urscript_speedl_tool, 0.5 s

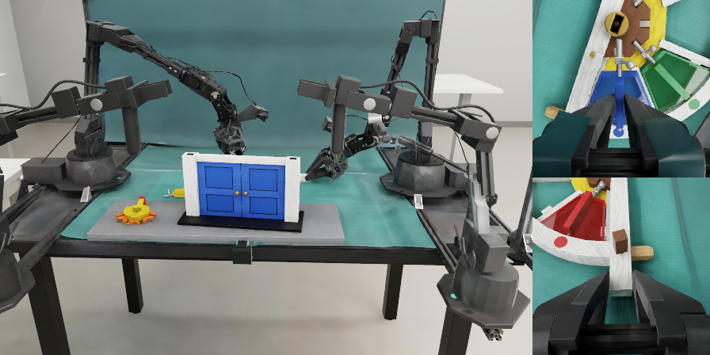R 124 462 1197, -83 56 2, 2 0 100, 19. L -89 419 1165, 18 98 6, 35 -1 -94, 6. Camera 477, 0 36 93, 100 0 0

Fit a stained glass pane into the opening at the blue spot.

speedl(in_tool([0.000, 0.000, 0.000, 0.00, 0.00, 0.00]), a=5) # right
rq_move(207) # right
speedl(in_tool([0.000, 0.001, 0.002, 0.00, 0.00, 0.00]), a=5) # left
rq_move(255) # left
